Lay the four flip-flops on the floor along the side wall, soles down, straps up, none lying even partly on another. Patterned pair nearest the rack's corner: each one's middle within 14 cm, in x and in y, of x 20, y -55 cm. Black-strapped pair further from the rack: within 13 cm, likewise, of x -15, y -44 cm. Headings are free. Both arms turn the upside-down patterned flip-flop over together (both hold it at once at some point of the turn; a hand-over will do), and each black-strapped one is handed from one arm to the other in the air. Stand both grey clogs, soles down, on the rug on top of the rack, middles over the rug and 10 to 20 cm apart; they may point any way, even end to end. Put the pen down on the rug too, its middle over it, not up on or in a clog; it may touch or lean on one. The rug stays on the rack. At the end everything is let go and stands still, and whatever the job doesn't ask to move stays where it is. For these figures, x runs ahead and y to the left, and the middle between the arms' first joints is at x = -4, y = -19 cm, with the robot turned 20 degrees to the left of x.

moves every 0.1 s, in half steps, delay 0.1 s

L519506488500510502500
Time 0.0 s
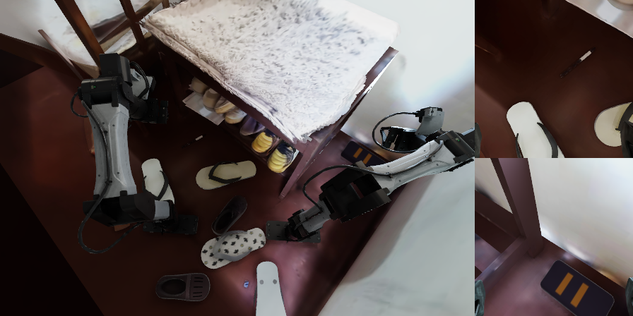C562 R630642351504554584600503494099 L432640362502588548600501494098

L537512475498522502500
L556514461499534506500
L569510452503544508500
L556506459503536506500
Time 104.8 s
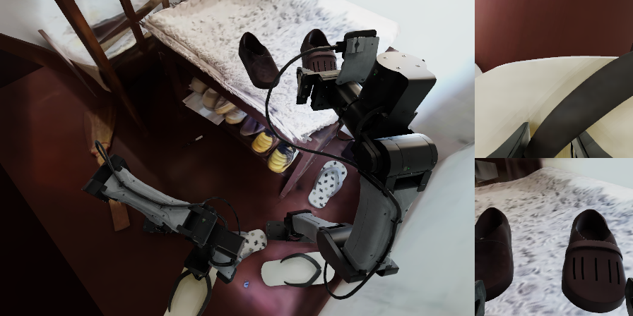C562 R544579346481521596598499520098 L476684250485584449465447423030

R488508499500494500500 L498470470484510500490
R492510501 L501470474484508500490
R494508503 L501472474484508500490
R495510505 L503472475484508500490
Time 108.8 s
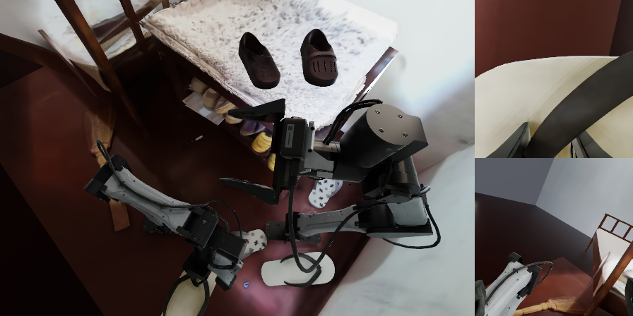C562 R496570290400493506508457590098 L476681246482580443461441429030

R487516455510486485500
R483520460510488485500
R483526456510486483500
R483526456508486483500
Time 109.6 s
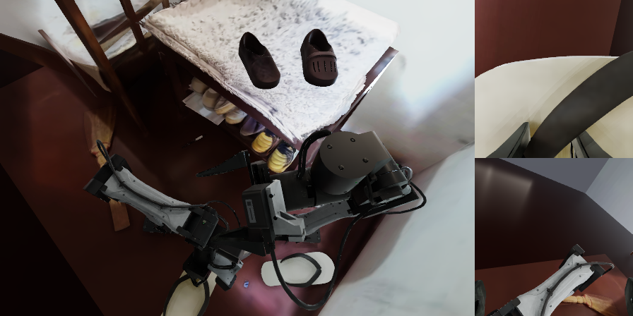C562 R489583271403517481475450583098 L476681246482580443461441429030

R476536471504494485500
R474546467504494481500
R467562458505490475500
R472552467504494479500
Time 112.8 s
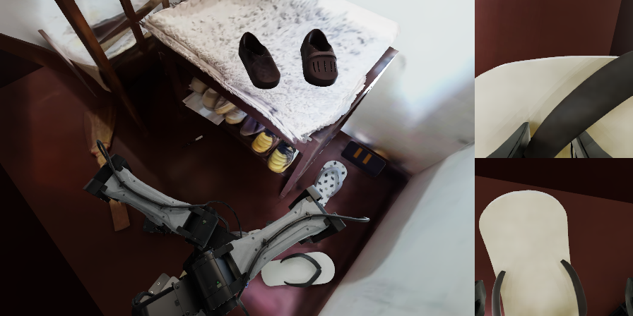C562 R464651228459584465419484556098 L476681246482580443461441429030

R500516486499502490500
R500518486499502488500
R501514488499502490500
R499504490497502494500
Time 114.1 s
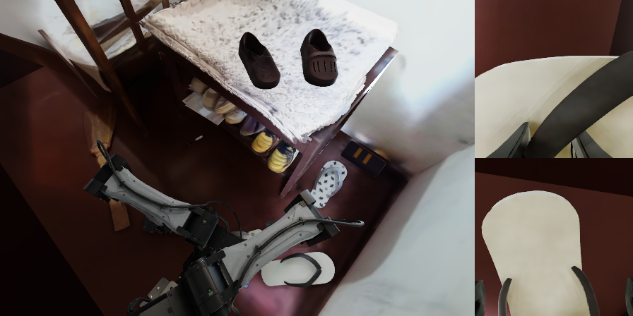C562 R464654226464586464418489557098 L476681246482580443461441429030

hold
R504506496498494500500
R505514491498488500500
R507522487498482500500
R511534487500480498500
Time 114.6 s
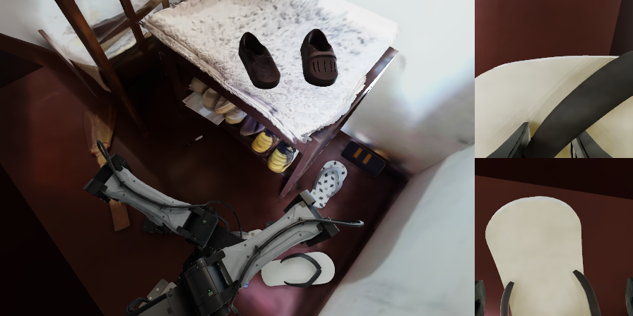C562 R464653225464585462418490556098 L476681246482580443461441429030

R508544485500482496500
R502548486499484494500
R501544488501488494500
R499546490501490492500
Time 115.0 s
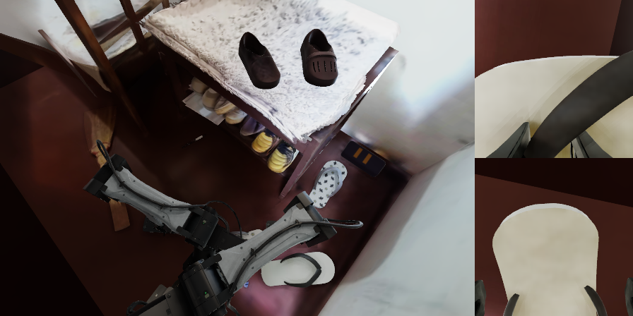C562 R464656222467584458414491551098 L476681246482580443461441429030

R499544492501492494500
R499542494501492494500
R500540496503494494500
R500534500504494496500
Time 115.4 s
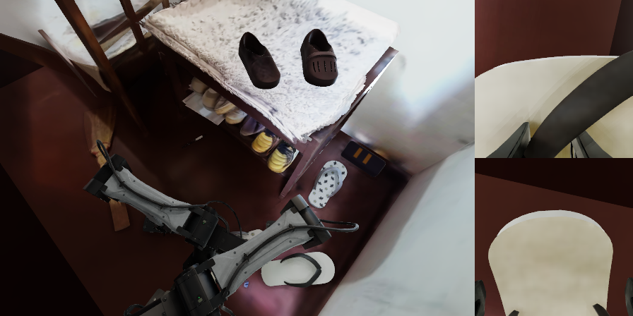C562 R463660220470585456413494548098 L476681246482580443461441429030

R500534500504494496500
R500532498502494496500
R500536498502494496500
R502534502504496496500
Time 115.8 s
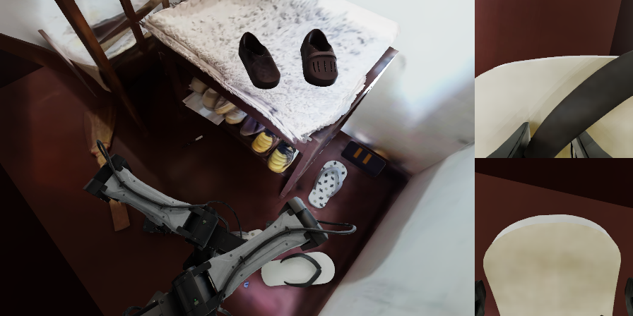C562 R462662218471585455412496548098 L476681246482580443461441429030

R504528504504496496500
R503524506504496498460
R503524506504496498460
R505524505504496498460
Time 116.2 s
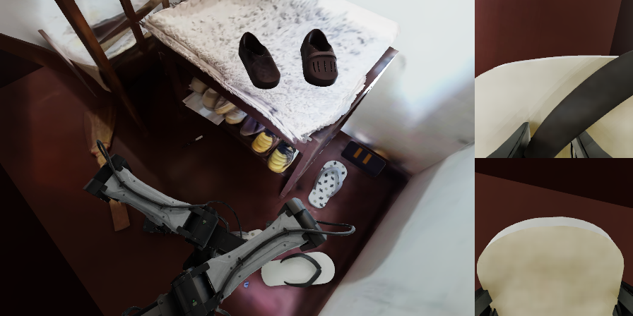C562 R462663218472585455412496547075 L476681246482580443462441429030

R505524505504496498460
R504520504504496498460
R504514504502496498460 L500494496
R504510502 L497492494
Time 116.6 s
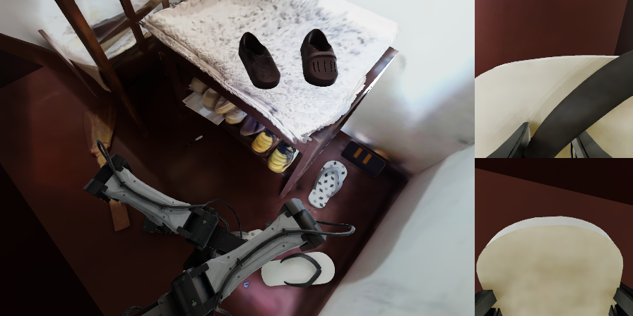C562 R462665219473586456412496547073 L476682247483582445462443428030

R504508502 L497490494
R502504500 L497490492494502501490
L497488490494502501490
L497488492494502501490
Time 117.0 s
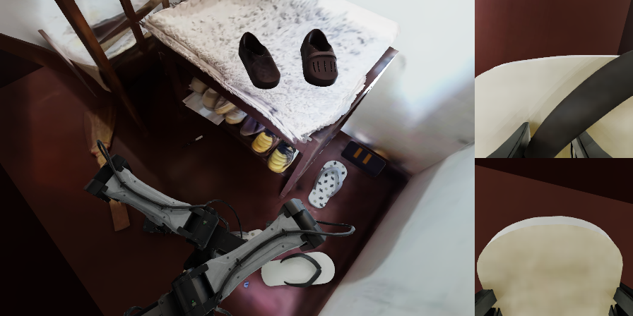C562 R463666219473586456411496546073 L476682248483582446462444427030

L497488492494502501490
L497490492494502501490
L499490492494502501490
L499490494
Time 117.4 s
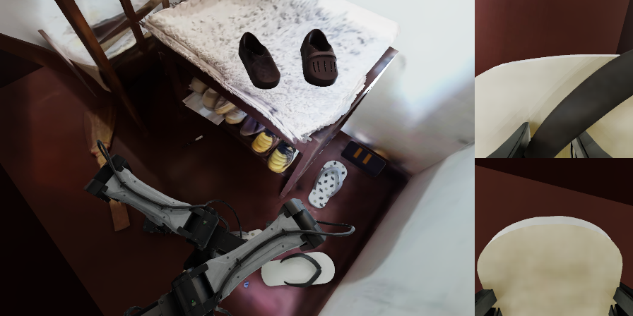C562 R463666218474585455411496545073 L476682247483582445462443427030

L499490494
L501490494
R502502502 L501492494
R500502504 L501492494
R500502504 L502492496
R500504504 L502492496
L502492496
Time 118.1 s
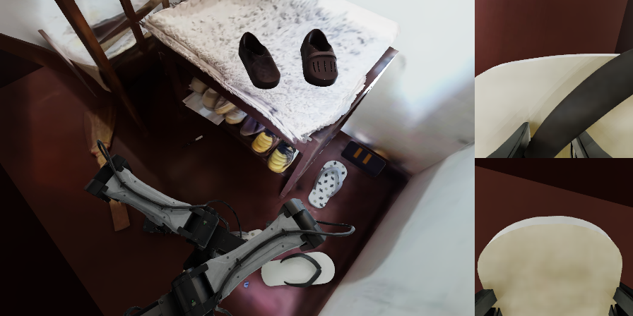C562 R463665218474585455410496544073 L476682247482581445462442427030

R500502504 L502492496
R500502504 L502494496
L502494496
L502494496
L502494496
L502496496
R498502504 L500496496
R498502504 L500496496
R498502504 L500498496
R496502504
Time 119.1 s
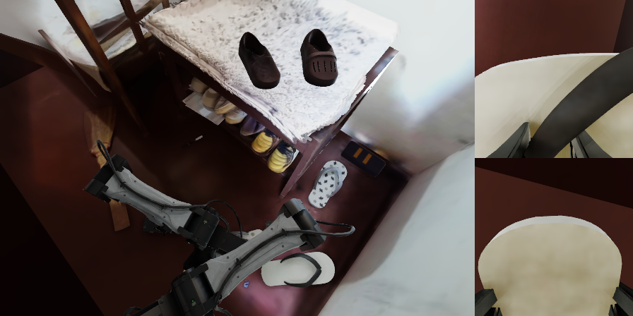C562 R463665218474585454410496544073 L476681247482581444462442428029

R497502506
R497502506
R497502506 L500498498498500500540
R497502506 L500498498498500500540
R498502504 L500502502502498500530
R494498503 L502522518514496498500
R494498503 L502524520516496498500
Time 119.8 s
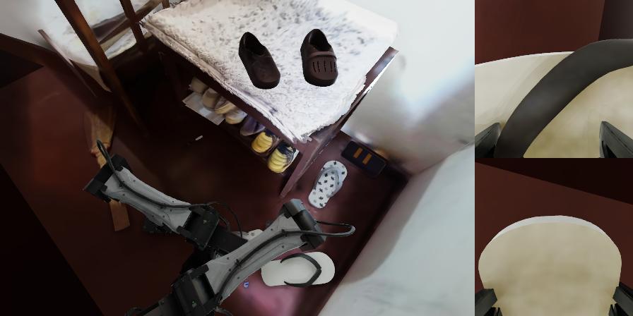C562 R464666218476586454410498543073 L476678244480576438461436434069

R492498503 L502524520516496498500
R494498503 L502524520516496498500
R494498503 L502524518516496498500
R496498502 L502524518514496498500
R496494500 L506502532514496498500
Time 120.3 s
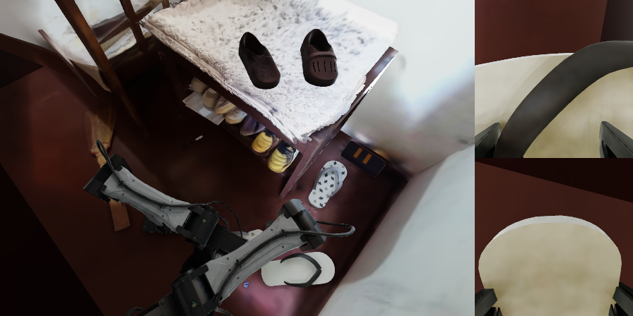C562 R464667218475586456410497544073 L476678245482577439461437433069

R496492498 L509478545514498498500
R498492496 L517458560515496494500
R503490492494498499490 L530446567513496486500
R503490492 L534450570514498482500
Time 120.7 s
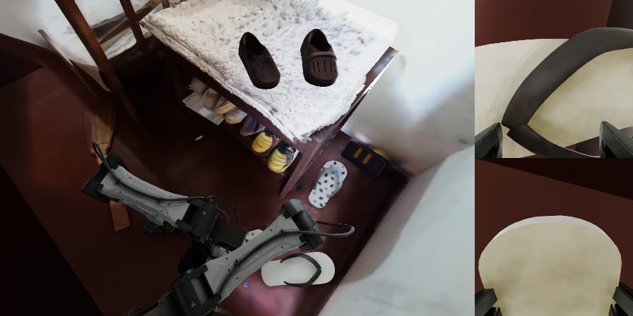C562 R463667219474587458411495545073 L475674251480579442466439428069

R511496491498504496490 L530476581518494480500
R517506492499512492490 L525500592520490478500
R522512495503516490490 L518514599522486479500
R534524496506522485490 L508522602524486481470
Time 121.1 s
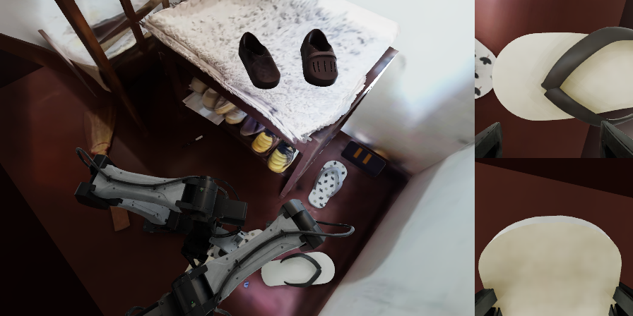C562 R464668219475587458412498548073 L479668262492583444468445423068

R540532497510528485490 L500534601526484485470
R540532501512530484490 L493540595525486491485
R541530505512534484490 L489542596525484491500
R541528507512536484490 L487544598525484493500
